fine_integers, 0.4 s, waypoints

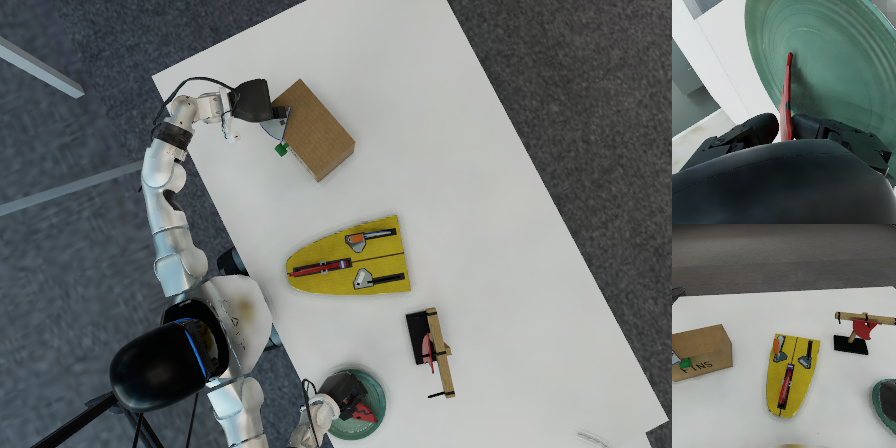R 178 -325 50, 19 -84 -51, 31 55 -78, 8, tips -21 74 119, -21 97 120, -53 48 55. L 267 404 127, 7 -2 -100, 88 -48 7, 7, tips 21 76 118, 26 100 116, 58 47 55. Camera 298 64 1049, 2 4 -100, 92 -40 0
17834,-32478,5004,2644,24694,-13329,792,-2080,7370,11939,-2078,9676,11990,-5344,4761,5490,26694,40362,12701,26546,15822,816,659,2102,7575,11779,2632,9998,11631,5804,4696,5535

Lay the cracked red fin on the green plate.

17041,-32517,4397,2487,25027,-13372,3990,-2313,6368,12172,-2325,10506,12221,-5342,4761,5484,26741,40273,14870,26443,15830,926,593,2104,7565,11784,2652,10058,11650,5803,4696,5532
